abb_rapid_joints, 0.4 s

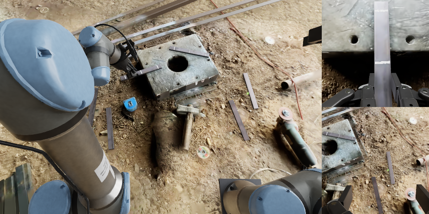R joints -73 -53 -112 -77 81 14, 370 -368 507, 50 -1 -87, 0 -100 1, 88. L joints -81 -113 -120 -30 66 74, 556 144 91, 16 -39 -91, -92 -38 0, 25. Camera 56 11 831, 40 0 -92, 2 -100 1
T_ROB_R: MoveAbsJ [-73.1,-52.7,-111.8,-76.5,81.3,13.9], vmax, fine, tool0;
T_ROB_R: g_MoveTo 87.6;
T_ROB_L: MoveAbsJ [-81.3,-113.2,-120.3,-30.0,65.8,74.0], vmax, fine, tool0;
T_ROB_L: g_MoveTo 24.8;

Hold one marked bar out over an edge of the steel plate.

T_ROB_L: MoveAbsJ [-81.3,-113.7,-120.5,-29.4,65.8,74.0], vmax, fine, tool0;
T_ROB_L: g_MoveTo 0.0;
